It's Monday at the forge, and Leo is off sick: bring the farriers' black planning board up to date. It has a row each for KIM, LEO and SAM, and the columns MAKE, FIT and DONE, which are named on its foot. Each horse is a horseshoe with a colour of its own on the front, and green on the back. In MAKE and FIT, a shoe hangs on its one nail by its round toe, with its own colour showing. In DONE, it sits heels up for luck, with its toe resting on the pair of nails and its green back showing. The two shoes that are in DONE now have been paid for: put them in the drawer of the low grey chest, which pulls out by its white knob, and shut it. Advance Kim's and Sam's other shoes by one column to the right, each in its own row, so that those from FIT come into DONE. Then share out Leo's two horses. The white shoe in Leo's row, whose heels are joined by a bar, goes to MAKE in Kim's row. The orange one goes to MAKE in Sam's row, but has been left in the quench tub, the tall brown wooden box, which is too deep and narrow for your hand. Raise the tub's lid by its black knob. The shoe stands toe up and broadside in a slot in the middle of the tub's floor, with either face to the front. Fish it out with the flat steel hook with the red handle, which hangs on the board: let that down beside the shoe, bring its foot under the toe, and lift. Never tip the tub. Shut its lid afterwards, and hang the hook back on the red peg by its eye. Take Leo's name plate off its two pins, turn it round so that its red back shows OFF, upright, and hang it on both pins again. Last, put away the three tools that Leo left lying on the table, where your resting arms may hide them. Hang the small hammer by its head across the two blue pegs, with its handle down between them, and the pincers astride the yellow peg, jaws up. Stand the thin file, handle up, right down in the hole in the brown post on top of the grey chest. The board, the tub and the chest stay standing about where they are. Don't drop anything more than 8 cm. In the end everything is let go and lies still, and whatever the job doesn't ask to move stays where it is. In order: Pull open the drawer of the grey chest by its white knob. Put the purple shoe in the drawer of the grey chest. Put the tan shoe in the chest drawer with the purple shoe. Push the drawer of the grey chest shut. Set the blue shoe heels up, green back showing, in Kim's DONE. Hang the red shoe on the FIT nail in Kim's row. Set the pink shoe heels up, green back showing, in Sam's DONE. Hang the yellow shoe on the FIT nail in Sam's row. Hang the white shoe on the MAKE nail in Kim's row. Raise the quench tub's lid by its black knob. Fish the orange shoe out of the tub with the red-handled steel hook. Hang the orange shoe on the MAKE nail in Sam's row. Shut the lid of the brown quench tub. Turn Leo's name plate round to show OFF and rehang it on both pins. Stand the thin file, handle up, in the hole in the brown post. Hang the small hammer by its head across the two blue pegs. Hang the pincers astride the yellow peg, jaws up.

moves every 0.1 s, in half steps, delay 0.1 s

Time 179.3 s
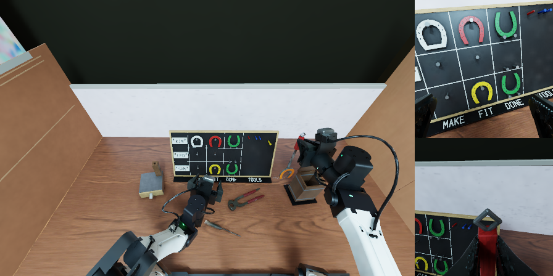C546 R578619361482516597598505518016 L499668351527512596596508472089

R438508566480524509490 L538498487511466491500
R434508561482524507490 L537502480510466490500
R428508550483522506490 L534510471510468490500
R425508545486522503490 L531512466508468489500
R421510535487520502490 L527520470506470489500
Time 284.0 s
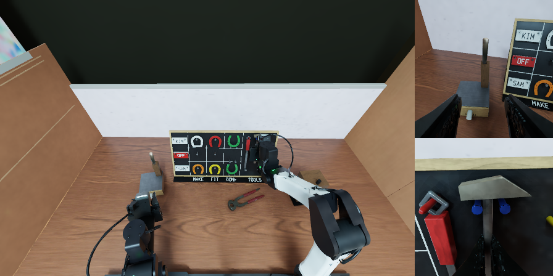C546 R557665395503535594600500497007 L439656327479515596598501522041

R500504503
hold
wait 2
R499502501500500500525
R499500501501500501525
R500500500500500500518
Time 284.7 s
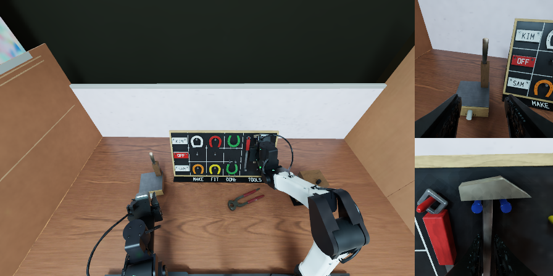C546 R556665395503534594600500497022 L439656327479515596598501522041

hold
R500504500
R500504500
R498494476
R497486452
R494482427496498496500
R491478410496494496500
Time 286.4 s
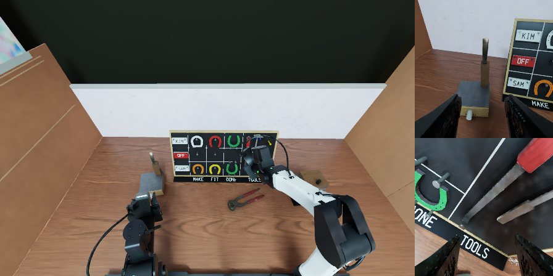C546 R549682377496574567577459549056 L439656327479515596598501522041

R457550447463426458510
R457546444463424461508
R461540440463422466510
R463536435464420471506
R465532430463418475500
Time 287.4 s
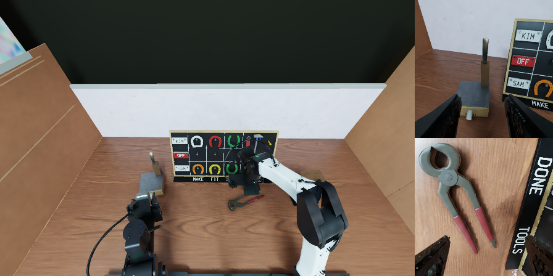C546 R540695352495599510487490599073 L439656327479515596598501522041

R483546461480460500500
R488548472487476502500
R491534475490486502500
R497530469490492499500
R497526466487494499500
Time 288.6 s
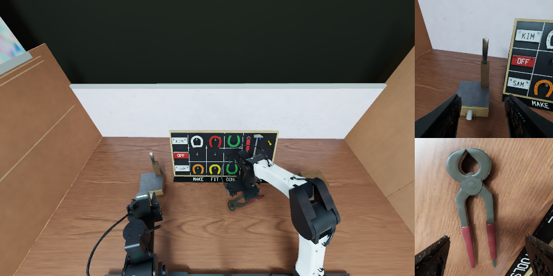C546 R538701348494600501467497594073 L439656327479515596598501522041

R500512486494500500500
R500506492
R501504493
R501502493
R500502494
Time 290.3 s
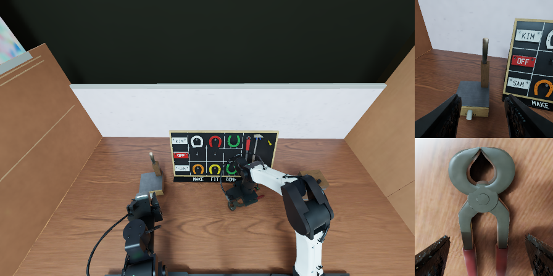C546 R538712346495600498462500592073 L439656327479515596598501522041

R506524500
R506516500
R506510500
R504506501
R504504501
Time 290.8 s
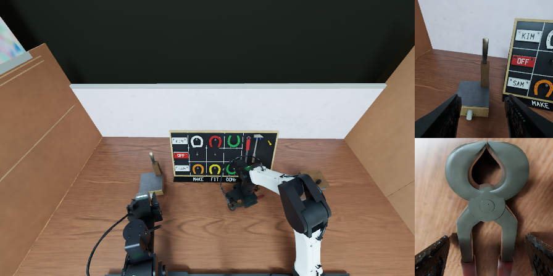C546 R538715345495600497460500592073 L439656327479515596598501522041

R504504501
R504502501
R504502501
R504502501
R504502501
R504502501
R504502501
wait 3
R500502500500500500460
R500502500500500500460
R501500499500500500460
R500500500500500500460
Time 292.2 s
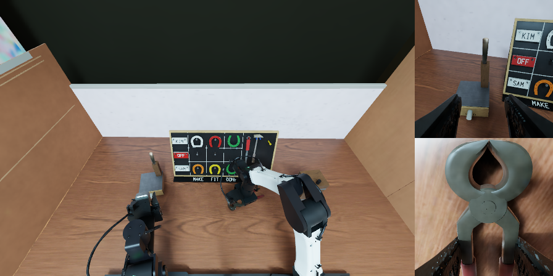C546 R538715345495600497460500591048 L439656327479515596598501522041

R500500500500500500460
R500500500500500500460
R494466514506500503490
R488430527511502506490
R492398531516504504490
R496370538520506503490
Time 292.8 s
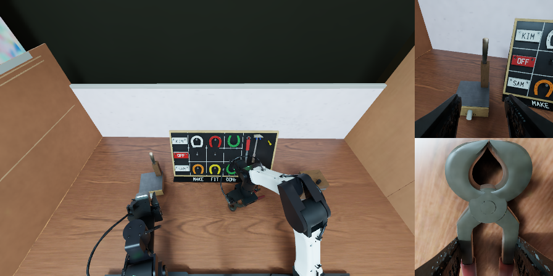C546 R539714344496600495460503591048 L439656327479515596598501522041

R499366550528522508490
R501374559537536514490
R512398565541556518490
R520418565541568518490
R530424561541576521490
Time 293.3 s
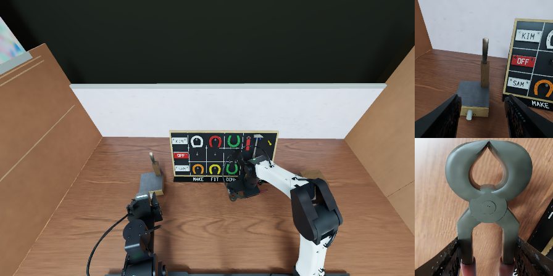C546 R539701351492599507475491596048 L439656327479515596598501522041

R539424552538578524490
R540412553540580528490
R540400556543580531490
R540392556544580535490
R541390552546578539490
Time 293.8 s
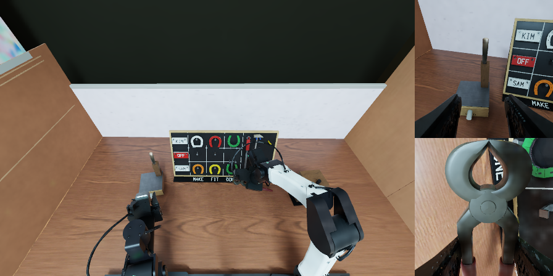C546 R546694361488593535522469592048 L439656327479515596598501522041

R547388546544578543490
R548384542544576546490
R550378538544574549490
R553372535547572552490
R555368526547570555490
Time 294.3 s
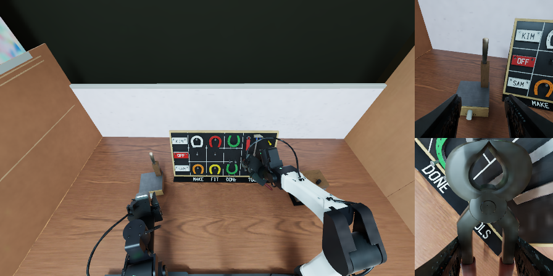C546 R554682369488578561567461563048 L439656327479515596598501522041

R560366522550568558490
R560364514550564560490
R561362509551560562490
R559366508551556562490
R558368509551552562490
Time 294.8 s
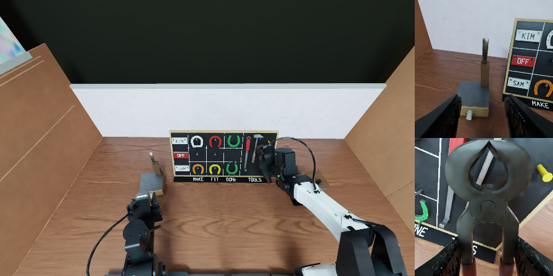C546 R563668373493559581593474527048 L439656327479515596598501522041

R548400531543540551490
R539430549533530538490
R526454551521520524490
R517472545513514515490
R513444535518510510490
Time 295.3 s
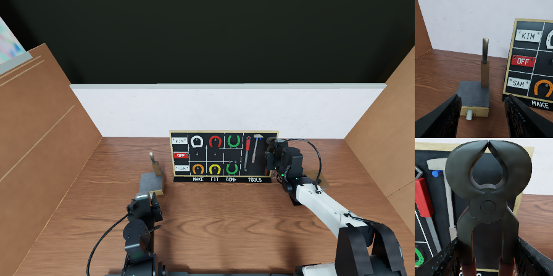C546 R570661380499542591600496503048 L439656327479515596598501522041

R512416528524510507490
R510404524526508505490
R510406521526508505490
R510412518524508504490
R510414518524508504490
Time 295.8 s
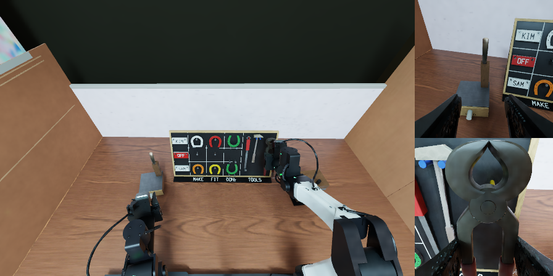C546 R570665382499544590600499501048 L439656327479515596598501522041

R510412518524508504490
R510414518524508504490
R510414518523508503490
R510416518523508503490
R510416518523508503490
R510416518523508503490
R510414518524508504490
R510414518524508504490
R509424514520506503490
R507434510517506503490
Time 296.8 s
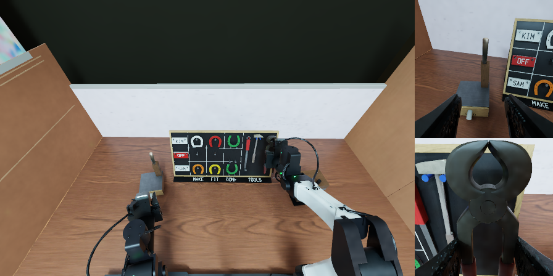C546 R570662383500542591600499500048 L439656327479515596598501522041

R507436510517504503490
R507436510517504503490
R507436510516504504490
R507436510516504504490
R507436510517504503490
R506438508517504503490
R506438508516504504490
R506438508516504504490
R506438508516504504490
R506438508517504503490
R506438508516504501490
R506444506514504503490
R506448506513504501490
R506450503513504501490
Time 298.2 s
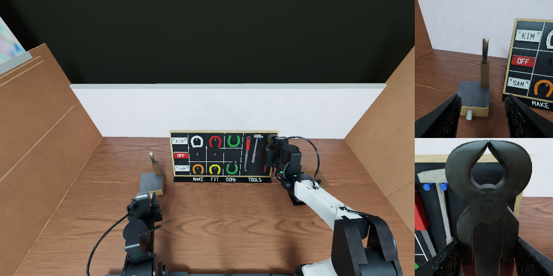C546 R571660384501540592600499500048 L439656327479515596598501522041

R506450503513504501490
R506452503513504501490
R506452503513504501490
R506452503513504501490
R506452503513504501490
R504452504513504501490
R503454503511502503490
R503460500510502501490
R501468499507500501490
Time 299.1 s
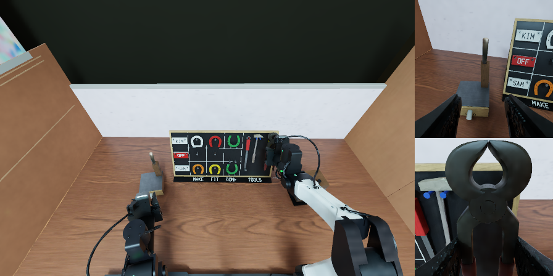C546 R571658384502538592600500498048 L439656327479515596598501522041

R501472499507500501490
R501472499507500501490
R501474499507500501490
R501472499507500501490
R501474499507500501490
R501474499507500501490
R501472499507500501490
R501474499507500501490
R501474499507500501490
R501474499507500501490
R501474499507500501490
R501474499507500501490
R501476499
R500484500
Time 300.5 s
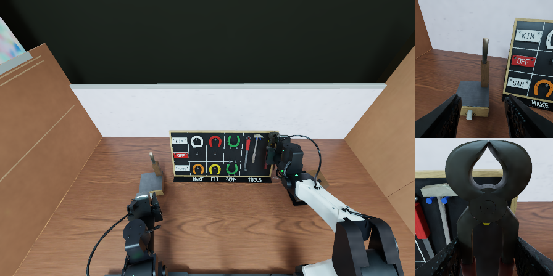C546 R571656384502536593600500498048 L439656327479515596598501522041

R499492501
R499496501
hold
R499500513
R500502525
R500514537
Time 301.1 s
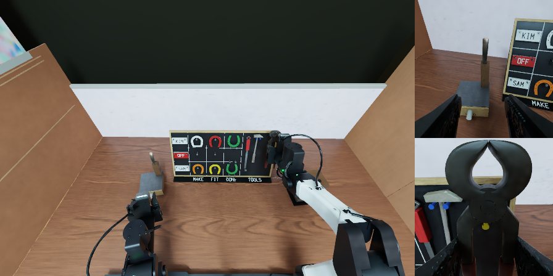C546 R572653385502534594600500498048 L439656327479515596598501522041

R500536545
R499562547490498499490
R498570545487498499490
R496582530486498500490
R496592513484498499490
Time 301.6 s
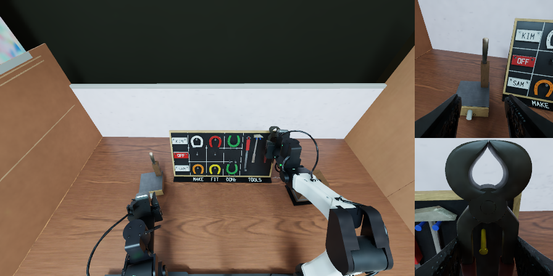C546 R572655392503532595600501497048 L439656327479515596598501522041

R496590501484498499490
R494594492484498499490
R497600486482498499490
R497606483482498499490
R496580493484498499490
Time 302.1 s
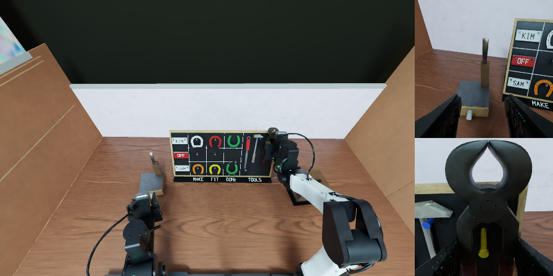C546 R572658394503530595600501497048 L439656327479515596598501522041

R496554501489498500490
R496548501489498500490
R496548501489498500490
R496548501490498499490
R496548501490498499490
R496548501487498499490
R496552501487498499490
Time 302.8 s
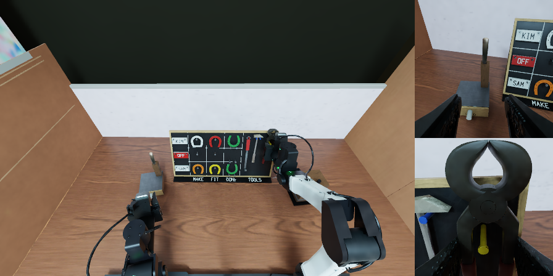C546 R572660393503529596600501497048 L439656327479515596598501522041

R496552501487498499490
R496550501487498499490
R496550501487498499490
R496550501487498499490
R496550501487498499490
R496550501487498499490
R494544500490498499490
R496528499493498499490
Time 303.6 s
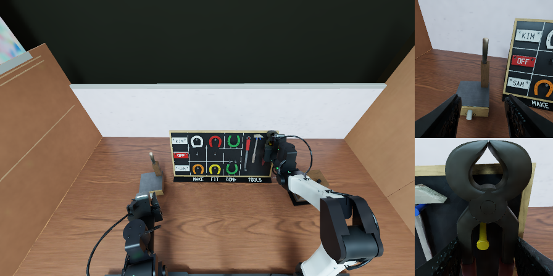C546 R572663394503532595600501497048 L439656327479515596598501522041

R497514497
R497510497
R496510496
R496510496
R497510497
R497510497
R497508497
R497510497
R497508497
R497508497
R497508497
R499512496
R499516496497496500490
R497516494
R497516494
R497516494497498500526
R499516493497498500526
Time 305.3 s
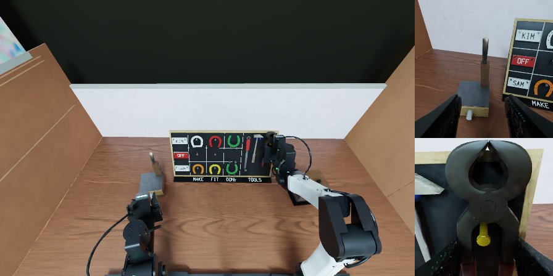C546 R572665394502534594600501497050 L439656327479515596598501522041

R500518494496498499522
R500524492493498499500
R500524492493498499500
R500524492493498499500
R500524492493498499500
R497508472
R495494451496500499500
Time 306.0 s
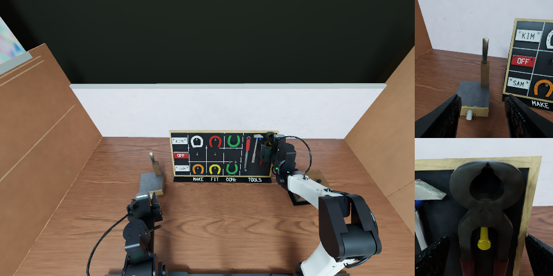C546 R572665394502533594600501497073 L439656327479515596598501522041

R499478426
R505466415
R513462407501502499500
R520462402503504500500
R526466385504504499500
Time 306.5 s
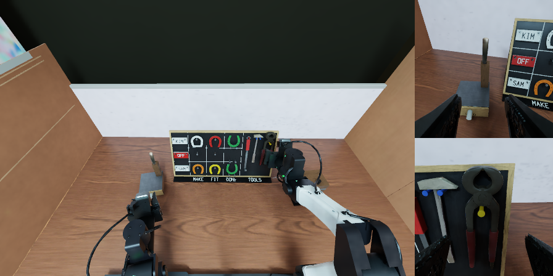C546 R573657380502532595600501497073 L439656327479515596598501522041

R534470371504506499500
R535482355506506497500
R533490353508506497500
R527516353508504497500
R523534357507504496500
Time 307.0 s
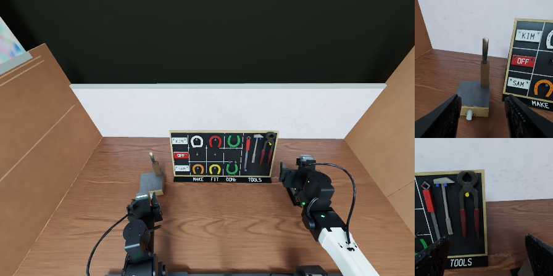C546 R580647351508524597600501492073 L439656327479515596598501522041

R516556381504504496500
R510560404504504496500
R506560436501502496500
R507560459
R503546483
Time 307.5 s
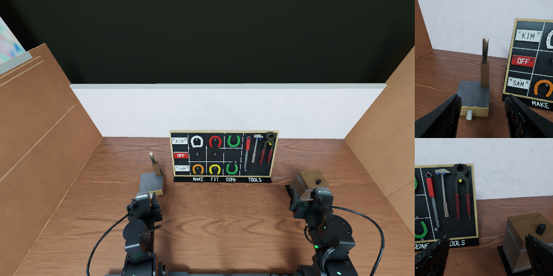C546 R584652328512515598599500488073 L439656327479515596598501522041

R499538493494498500500
R497532500493498499500
R499532501493498499500
R499532501492500500500
R499532501492500500500
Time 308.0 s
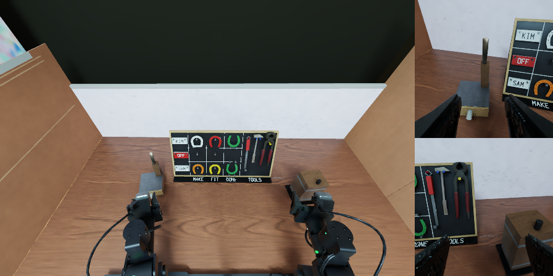C546 R584653326512513598599499488073 L439656327479515596598501522041

R500530503492500500500
R501530501492500500500
R501530501492500500500
R500530503492500500500
R499530501492500500500
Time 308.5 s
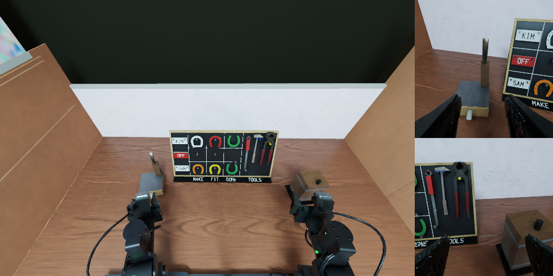C546 R584653326512513598599499488073 L439656327479515596598501522041

R499530501492500500500
R501530501492500500500
R501530501492500500500
R501530501492500500500
R499530501492500500500
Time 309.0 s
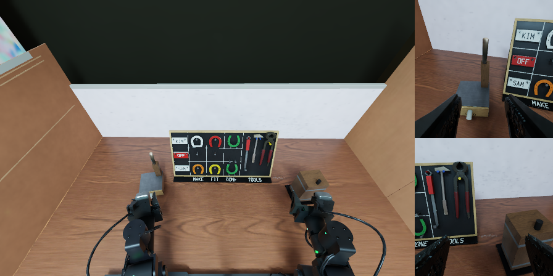C546 R584653326512513598599499488073 L439656327479515596598501522041

R499530501492500500500
R501530501492500500500
R501530501492500500500
R500530503492500500500
R499530501492500500500
R500530503492500500500
R501530501492500500500
R501530501492500500500
R500530503492500500500
R499530501492500500500
R499530501492500500500
R501530501492500500500
R501530501492500500500
R501530501492500500500
R499530501492500500500
R499530501492500500500
R501530501492500500500
R501530501492500500500
R500530503492500500500
done
